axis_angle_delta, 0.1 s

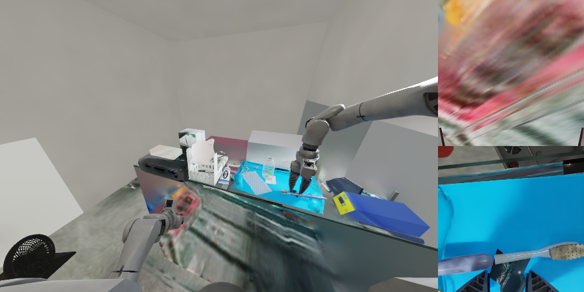R 378 -372 18, 0 -1 -100, 46 89 -1, 32. L 391 259 -204, 65 0 -76, 0 -100 0, 119. Base. Camera -110 24 490, 91 0 -41, 0 -100 0

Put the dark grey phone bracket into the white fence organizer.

right position: 0.9 -0.6 0.1; rotation: -0.81 -0.31 -0.50 0.2; gripper: 2.6
left position: 0.0 0.0 0.0; rotation: 0.21 0.98 0.01 0.1; gripper: 11.9
base: 0.0 0.0 0.0
